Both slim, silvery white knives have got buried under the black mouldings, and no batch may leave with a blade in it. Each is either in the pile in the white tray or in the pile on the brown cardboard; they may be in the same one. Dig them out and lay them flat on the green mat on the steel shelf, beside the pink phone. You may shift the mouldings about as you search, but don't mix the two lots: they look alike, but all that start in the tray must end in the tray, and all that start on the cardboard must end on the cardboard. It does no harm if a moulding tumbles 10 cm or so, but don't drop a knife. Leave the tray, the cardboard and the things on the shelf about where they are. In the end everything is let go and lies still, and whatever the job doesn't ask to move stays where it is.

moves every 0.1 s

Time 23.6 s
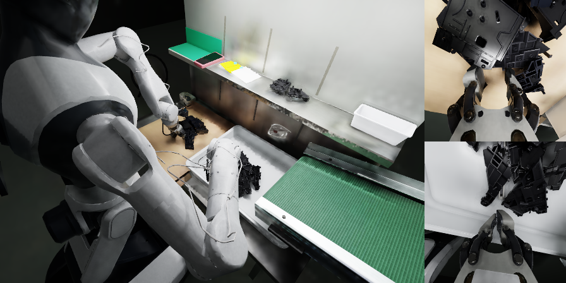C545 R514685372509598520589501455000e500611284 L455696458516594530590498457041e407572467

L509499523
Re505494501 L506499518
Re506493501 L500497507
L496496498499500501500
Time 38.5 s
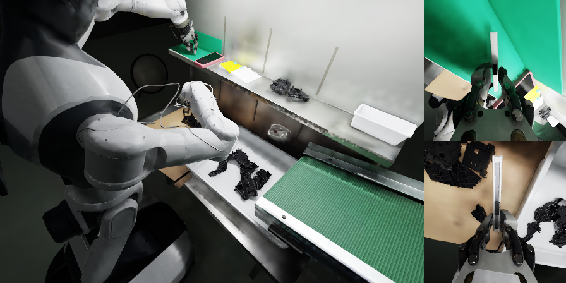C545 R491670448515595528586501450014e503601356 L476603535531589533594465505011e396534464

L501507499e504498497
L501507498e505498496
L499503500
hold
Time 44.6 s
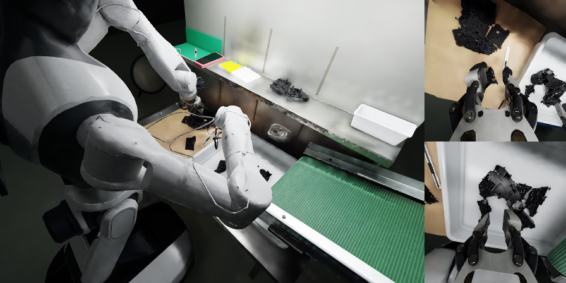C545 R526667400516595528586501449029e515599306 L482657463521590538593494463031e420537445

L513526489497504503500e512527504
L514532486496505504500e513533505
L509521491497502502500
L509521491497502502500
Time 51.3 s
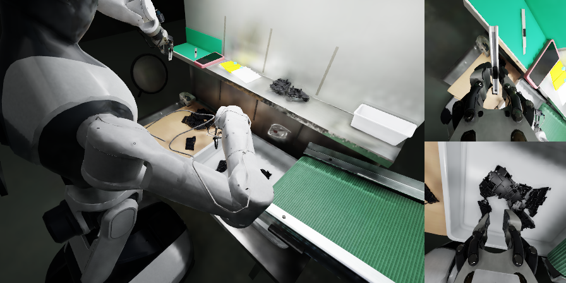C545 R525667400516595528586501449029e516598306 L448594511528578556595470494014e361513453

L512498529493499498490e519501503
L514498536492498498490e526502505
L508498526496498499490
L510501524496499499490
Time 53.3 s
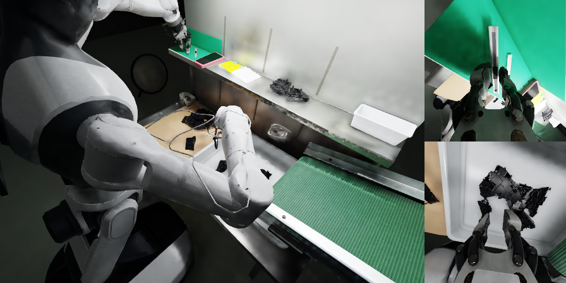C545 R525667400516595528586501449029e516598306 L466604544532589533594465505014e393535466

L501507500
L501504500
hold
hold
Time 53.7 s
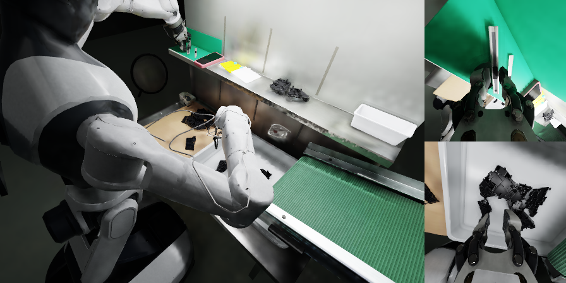C545 R525667400516595528586501449029e516598306 L466605544531589533594465505014e393535466

hold
L500500500500500500514
L500500500500500500514
L500500500500500500512
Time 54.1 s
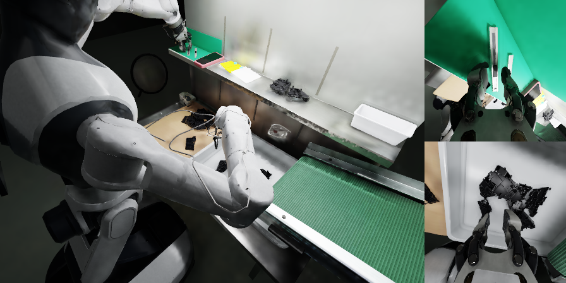C545 R525667400516595528586501449029e516598306 L466605544532589533594465505026e393535466

hold
hold
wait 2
L494483495
L489465490
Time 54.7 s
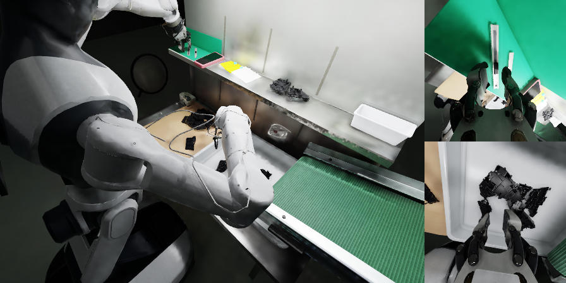C545 R525667400516595528586501449029e516598306 L465602542531589532594465505027e391532465

L483458486
L478463481
L475468477
L475468476
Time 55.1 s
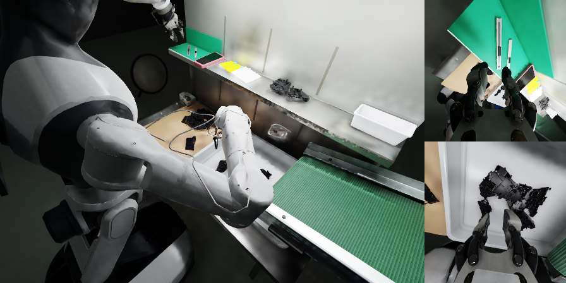C545 R525667400516595528586501449029e516598306 L456587535531589533594465505027e380521461

L485481486
L495492496
L498501499
hold
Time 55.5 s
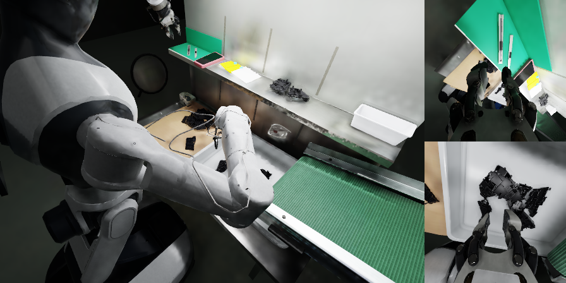C545 R525667400516595528586501449029e516598306 L454584532532589533593465505027e376518458

hold
hold
hold
hold
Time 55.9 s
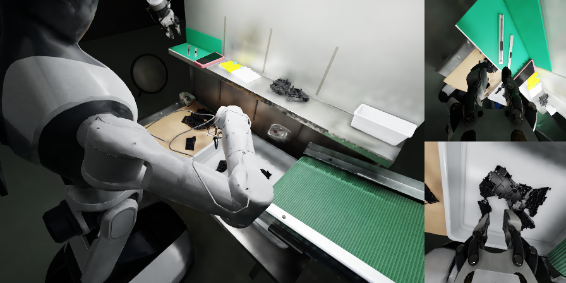C545 R525667400516595528586501449029e516598306 L453584532532589533594465505027e376518458

hold
hold
hold
hold
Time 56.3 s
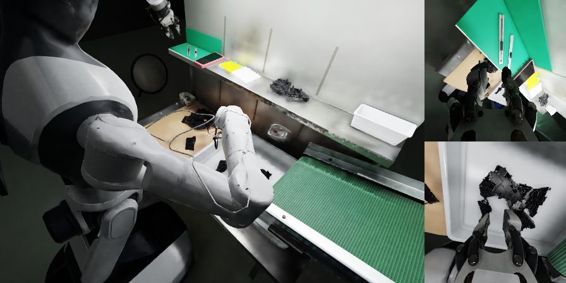C545 R525667400516595528586501449029e516598306 L453584532532589533594465505027e376518458

hold
hold
hold
hold
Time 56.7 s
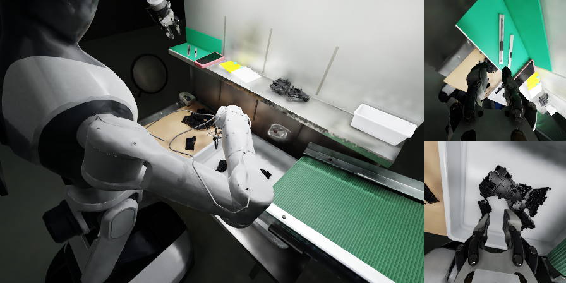C545 R525667400516595528586501449029e516598306 L453584532532589533594465505027e376518458

done
